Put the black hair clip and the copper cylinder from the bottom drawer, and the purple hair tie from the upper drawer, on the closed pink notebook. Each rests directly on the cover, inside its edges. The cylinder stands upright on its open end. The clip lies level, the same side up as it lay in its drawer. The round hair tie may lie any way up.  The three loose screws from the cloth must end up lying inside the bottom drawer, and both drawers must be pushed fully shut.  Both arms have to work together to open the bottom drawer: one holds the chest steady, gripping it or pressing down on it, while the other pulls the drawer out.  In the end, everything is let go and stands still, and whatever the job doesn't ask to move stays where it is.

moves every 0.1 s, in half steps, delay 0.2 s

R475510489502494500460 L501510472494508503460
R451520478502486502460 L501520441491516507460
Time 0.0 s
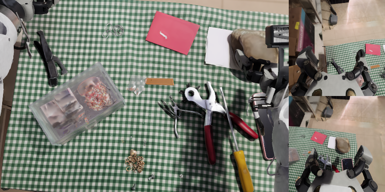C581 R567680311494557582600501506121e572676185 L447678346518557580597500478120e418669221

R455520477500488502460 L494516452493512507460
R457520479500488502460 L496516452493512505460
R445522474502486502460 L497518440491516507460
R436528467502484502460 L496524428487518510460
R455520477502488502460 L497516454491512505460
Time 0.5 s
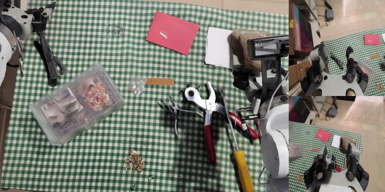C581 R556684306485555582599502517049e572675180 L448683332525565572594502465046e413669215

R457520479502488502464 L497514454493512505466
R447524474502486502479 L497520440491516507482
R436530467500482502500 L496524428489518509500
R457522477500488500500 L497516454493512505500e465486476
R459522479500488500500 L497516454493512505500e461482478
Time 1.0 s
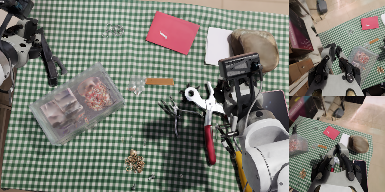C581 R542689300474552581596502529000e571674172 L447688317531572562587504452000e407667207

R447526474502486502500 L499520440489516509500
R436532467502484502500 L501526425487520510500
R457524477500488500500 L501516454493514505500
R457522477500488500500 L501520462491512505500e465478490
R447524474502484502500 L510526452489518507500e457472497
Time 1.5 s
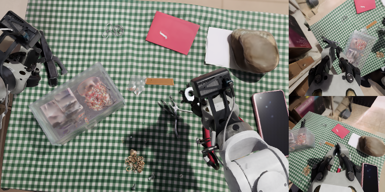C581 R531694295465550579592502539000e571672168 L448693304534579551580504440000e399663201

R433532466500482502500 L514532444487522510500
R461522476500490500500 L510520465493514507500
R457520477500488502500 L515520474493512507500
R447524474502484502500 L525530469489518507500e474482521
R433532466502482502500 L530536464487522508500e471478530
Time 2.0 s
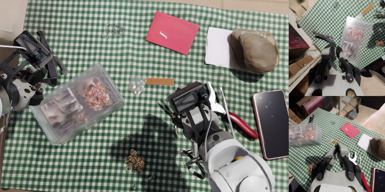C581 R519698290456548576587502549000e572671166 L450698294535585540571503430000e392659200

R459522477500490500500 L514522480493512507500
R459522477500490500500 L516518486495510505500
R448524472502486502500 L521522487493512505500e490490531
R435532463502482502500 L526528483491514505500e489488540
R461522476500488500500 L513516492495508505500
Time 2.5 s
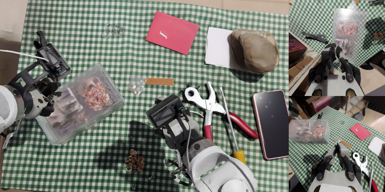C581 R506704283446545571580501560000e572671165 L456705287536589528561500421000e389657205

R463522476500488500500 L506506497
R452524471504486502500
R439534461502484502500 Le482480514
R463524476500490500500 Le478476517
R465520478502490502500 L496502502
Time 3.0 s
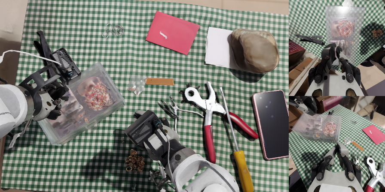C581 R494710276438543565573500569000e571671166 L458707286535590524559499419000e388655209

R461522474504488502500
R460528468500488500500
R469522475500492500500 Le482480514
R476514485500494502500 Le480478515
R480512486500494502500
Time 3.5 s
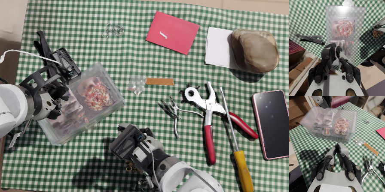C581 R486715270433542561567499575000e571672167 L458707286535590524559499419000e386653210

R482510488
R482510488500496500500
R485508490
R487506493502496500500 Le485482512
R489506491 Le485482512
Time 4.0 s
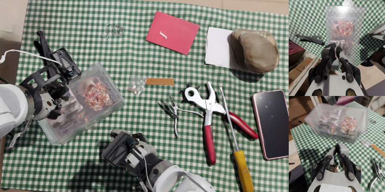C581 R482718268430542558564500577000e570672167 L458707286535591524559499419000e384651212

R489508491500496500500
R491506493
R494504497
hold
hold
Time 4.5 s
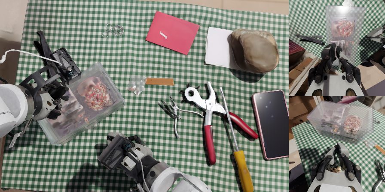C581 R480719266429541557562499578000e570672167 L458707287535591524559499419000e382649213

hold
hold
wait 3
R489512507500502502539 L500510500
R475524513500502502539 L500522500
R469528514500502500530 L500522498
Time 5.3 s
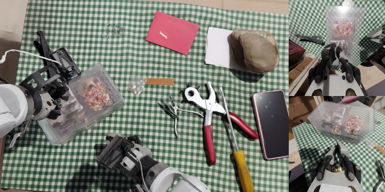C581 R479720266429541557563499578008e569673168 L458708287535590525559499419000e382649213

R473522513500502500511 L502516496
R479516511 L502510498
R485512512 L500508496
R488506514 L500508496
R489504513502502500500 L500508498
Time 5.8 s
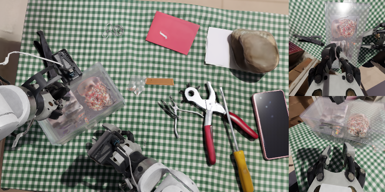C581 R473725269430541558564500577038e563675172 L458711287535590525559499419000e383649213

R491504509 L500508498
R491502507 L500508498
R491500509 L500508496
R495500507 L498506496
R496500504 L499506494e496494504
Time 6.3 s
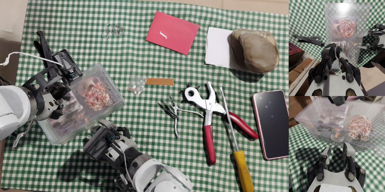C581 R471726272430540559564499577038e561676174 L458711287535590525559500419000e383649213

R498498502 L499508494
R498498504500500500478 L499508494
R496498504500500500478 L499506494
R496498502500500500485 L499506492
R496498498500500500490 L499508492
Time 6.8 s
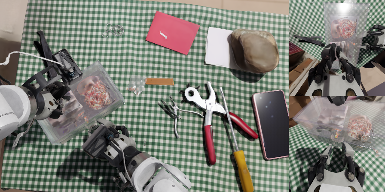C581 R470726273430541559564499576026e561676175 L458711287535590525559500419000e382649213

R496498498500500500490 L499508492
R496498498498500502490 L499508492
R496498498 L499508492
R496498498 L499508492
R496498498 L499508492
L499508492
L499506492
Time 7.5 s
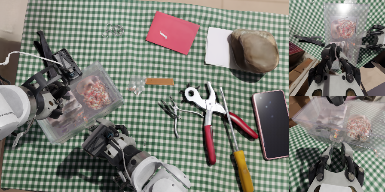C581 R470726273431541559565499576026e561675174 L458711288535590525559500419000e382649213

L499508492
L499508492
L499508492
R510498479 L499508492
R523498459 L499506492
R532498446 L499506492
R530498448 L499508492
R520498463 L499508492
R517498470 L499506492
R515498470 L499506492
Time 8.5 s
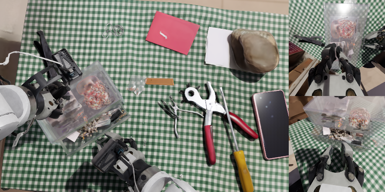C581 R477726263430541559565499576026e567673167 L458711288535590525559500419000e382649213

R515498472 L499508492
R511498477 L499508492
R508498481 L499508492
R505498487 L499508492
R505498487 L499506492
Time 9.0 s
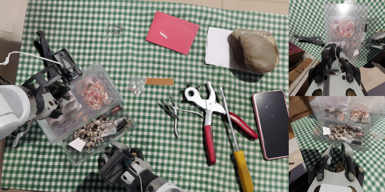C581 R480726258430541559565499576026e570670164 L458711287535590525559500419000e382649213

R505498487 L499506492
R506498485 L499508492
R506498485 L499508492
R505498487 L499506492
R501498494 L499506492
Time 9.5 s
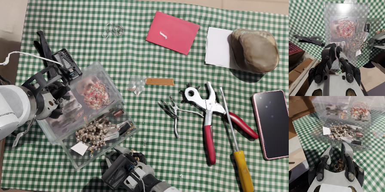C581 R482726256430541559565499576026e572669162 L458711287535590525559500419000e382649213

R500498496 L499508492
R498498496 L499508492
R498498496 L499506492
R498498496 L499506492
L499508492
L499508494
L499508494
R500498498500498500514 L499508492
R500498500500498500512 L499508492
R500500500500500500509 L499508494
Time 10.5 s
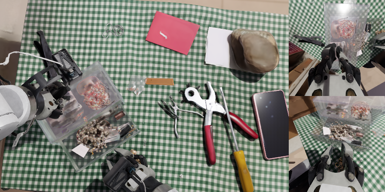C581 R482726255430541559564500576027e573669161 L458711287535590525559500419000e382649213

R502504502 L499506494
R502504502 L499506494
L499508494
L499508494
L499508494
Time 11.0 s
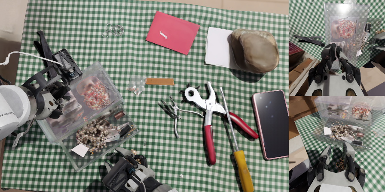C581 R481726254430540559564500577037e573669161 L458711287535590525559500419000e382649213

L499506494
R506488499499494494500 L499506494
R509476495499486488500 L499508492
R510466501500480482500 L499508494
R511468505499476476500 L499506494
R507466509499476474500 L499506494
R505466509497476474500 L499508492
R503470510497476476486 L499508492
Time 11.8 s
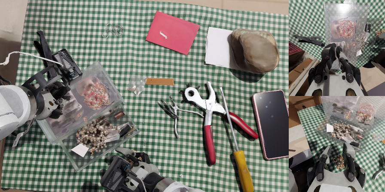C581 R484722253429554546551493586037e577669165 L458711287535590525559500419000e382649213

R504474514499476476486 L499506494
R502482516499474476491 L499506494
R500484520499474476500 L499508494
R501490522497476476500 L499508494
R499494522497476476500 L499506494
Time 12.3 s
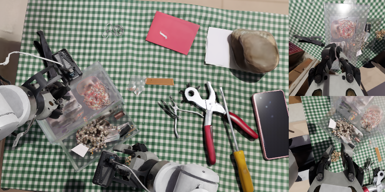C581 R485718255437574526525487596024e575674178 L458711287535590525559500419000e382649213

R499496522497476476500 L499506494
R498496520497474476500e497506595 L499508492
R498498520497474476500e506500604 L499508492
R507500523499474472500 L499506494
R505500522499474472500 L499506494
